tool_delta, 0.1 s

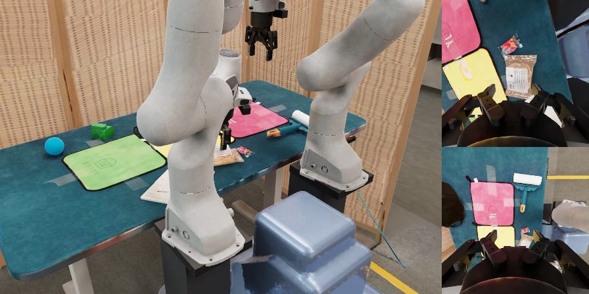R 137 379 1358, 0 100 -2, 58 -2 -82, 85. L -10 606 1157, -8 97 24, 28 26 -92, 85. Camera 692, 0 48 88, 100 1 0

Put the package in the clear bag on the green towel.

L499509527499500499500
